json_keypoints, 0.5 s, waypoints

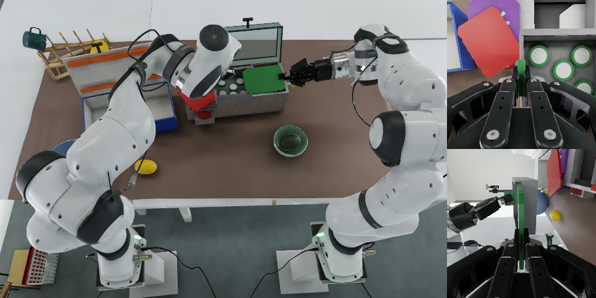R 478 -191 285, -11 99 -11, 2 -11 -99, 7. L 454 42 300, 37 2 -93, 9 -100 2, 9. Camera -230 27 1163, 44 -1 -90, -2 -100 0
{"right": {"points": [491.1, -309.2, 297.6, 477.6, -189.2, 298.2, 478.1, -192.0, 271.2]}, "left": {"points": [410.0, 39.4, 411.4, 455.5, 27.1, 300.1, 452.9, 56.2, 299.6]}}

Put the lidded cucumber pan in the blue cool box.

{"right": {"points": [485.8, -261.0, 286.1, 472.0, -141.6, 292.0, 472.5, -142.2, 272.0]}, "left": {"points": [409.9, 37.9, 412.4, 455.1, 29.7, 301.1, 453.3, 49.7, 300.7]}}
